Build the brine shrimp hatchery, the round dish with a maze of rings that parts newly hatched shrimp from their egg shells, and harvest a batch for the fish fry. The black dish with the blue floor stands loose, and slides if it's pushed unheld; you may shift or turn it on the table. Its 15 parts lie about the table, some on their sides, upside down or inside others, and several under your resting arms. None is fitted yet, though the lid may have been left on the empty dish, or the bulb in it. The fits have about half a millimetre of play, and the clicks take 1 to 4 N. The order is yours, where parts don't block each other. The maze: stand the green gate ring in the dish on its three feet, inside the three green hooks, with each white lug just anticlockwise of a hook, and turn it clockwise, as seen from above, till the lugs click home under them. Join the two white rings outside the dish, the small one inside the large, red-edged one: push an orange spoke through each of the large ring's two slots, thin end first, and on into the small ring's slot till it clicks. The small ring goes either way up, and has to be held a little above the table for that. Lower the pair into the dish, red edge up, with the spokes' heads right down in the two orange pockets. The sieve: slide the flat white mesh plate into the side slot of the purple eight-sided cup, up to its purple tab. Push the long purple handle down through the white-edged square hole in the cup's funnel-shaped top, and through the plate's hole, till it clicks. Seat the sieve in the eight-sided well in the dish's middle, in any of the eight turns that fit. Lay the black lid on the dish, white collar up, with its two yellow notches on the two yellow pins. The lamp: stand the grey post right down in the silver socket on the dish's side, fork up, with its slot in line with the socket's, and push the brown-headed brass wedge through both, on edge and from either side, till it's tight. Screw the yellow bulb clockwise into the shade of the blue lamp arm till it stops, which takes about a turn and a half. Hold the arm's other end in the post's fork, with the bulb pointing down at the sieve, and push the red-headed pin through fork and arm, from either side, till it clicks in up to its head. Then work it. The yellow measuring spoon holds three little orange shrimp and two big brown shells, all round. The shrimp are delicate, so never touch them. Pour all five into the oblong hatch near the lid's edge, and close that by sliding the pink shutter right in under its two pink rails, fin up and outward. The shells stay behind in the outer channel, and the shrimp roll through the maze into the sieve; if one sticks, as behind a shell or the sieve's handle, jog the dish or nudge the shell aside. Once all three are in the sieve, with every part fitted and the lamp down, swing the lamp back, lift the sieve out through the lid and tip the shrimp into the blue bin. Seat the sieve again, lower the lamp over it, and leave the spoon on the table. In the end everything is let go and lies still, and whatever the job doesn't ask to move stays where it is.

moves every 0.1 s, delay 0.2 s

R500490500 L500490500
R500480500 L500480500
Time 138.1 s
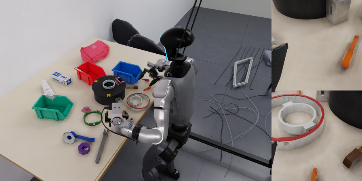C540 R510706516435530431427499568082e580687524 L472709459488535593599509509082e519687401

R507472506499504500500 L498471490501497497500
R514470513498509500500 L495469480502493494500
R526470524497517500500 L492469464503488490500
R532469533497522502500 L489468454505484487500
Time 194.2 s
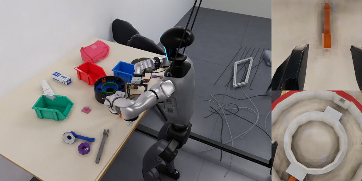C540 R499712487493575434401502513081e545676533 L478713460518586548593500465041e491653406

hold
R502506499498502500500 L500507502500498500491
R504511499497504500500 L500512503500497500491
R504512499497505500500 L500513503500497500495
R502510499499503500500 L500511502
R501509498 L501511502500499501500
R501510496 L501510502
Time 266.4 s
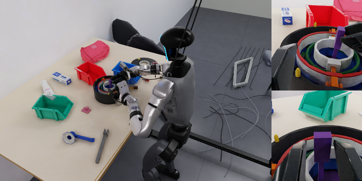C540 R462696505416504445445500584026e545686526 L467692491438500578578495562063e503689411

R509495507 L494510485492507499479
R518491513 L489520469483514499479
R521486520500503499540 L485523458479517498488
R519484523499505498540 L485518459480517498500
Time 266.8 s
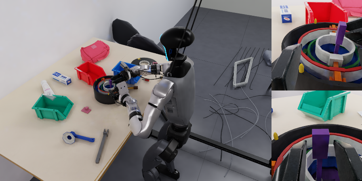C540 R463696506416504446446499584026e546686526 L467693490440502580580497560054e503688409

R519486534499510496540 L485515456479516497500
R520488543498514495523 L485515453478516497500
R522492553498518493510 L486512449477515496500
R524495557497520493500 L486510447476515496500
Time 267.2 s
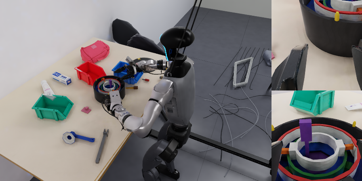C540 R471692518412509454453500589075e556682532 L462703472461531587592511537042e501670399

R527499560497522492500 L488506444474514496500
R528500560497523492500 L488504442474513496500
R527500558497522493500 L491502440473512496500
R527500555497521493500 L493502439472511496500
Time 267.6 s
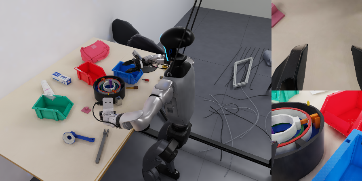C540 R481693538405518476477506597081e567676535 L459708454482559579598513514042e500658397

R527502553498521493500 L495501442473509496500
R528503551499521493500 L496501445475508496500
R525503544499519494500 L497505446476506496500
R524503541499517494500 L497508445476505497500
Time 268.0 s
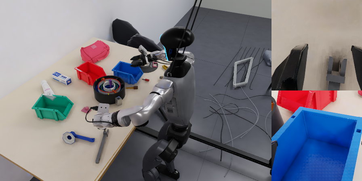C540 R491695556404528500502509600081e573671536 L459709435497581559600508494042e499653398

R522505535499515494500e506498499 L497508453480504498500
R522506532500514495500e505500498 L498507461483502499500
R520507528500512495500 L497502476490500500500
R519509526501511495500 L497499487494499501500
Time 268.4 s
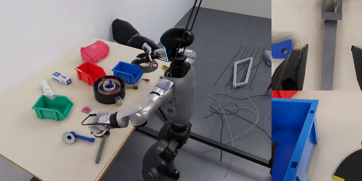C540 R498697568408535517521510597081e576669535 L459713420505593537599501485042e498654399

R522515528501513493500 L496496493498498501500
R525520530502515492500 L496496495
R531527533502518490500 L495496495
R536534534502521489500 L495496495
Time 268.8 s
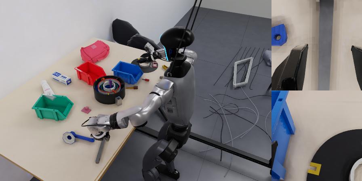C540 R504701576413540528534508594081e577670535 L459714416507595531599499483042e498654399

R533530529502518490500 L497497496
R527523524502514492500 L498498498
R518513515502508495500 L498498499
R511506509502505497500 L498498499
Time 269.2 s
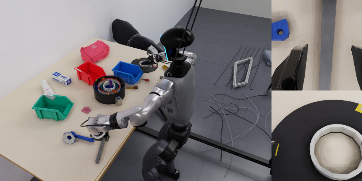C540 R514711585425548545553503585081e577672534 L459713415506595531599499484042e498654399

R505500505502502498500
R505500504
R504501503
R504500503
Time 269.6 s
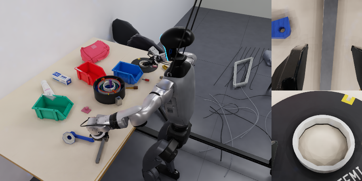C540 R516713587429550549557501582081e577673534 L458713415505595531599500485042e498654399

R504500503
R503500502
R502500502
R502500502
